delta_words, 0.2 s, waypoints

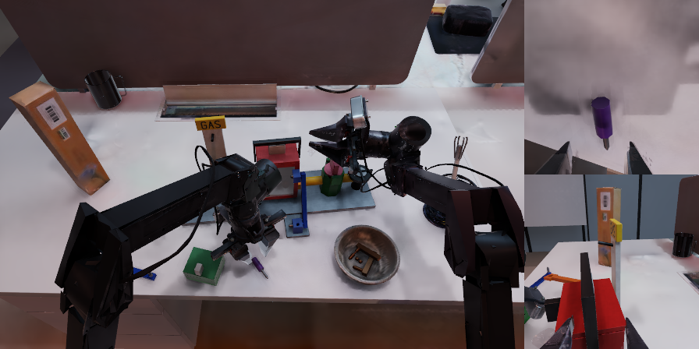R 94 512 512, -99 -8 10, 10 1 99, 29. L -37 663 318, 10 98 -15, 84 0 55, 27. Camera 707, -3 77 63, 100 4 0

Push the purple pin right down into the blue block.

R right 0 tipaway 0 open 1 L right 1 down 19 away 2 ccw 1 open 1
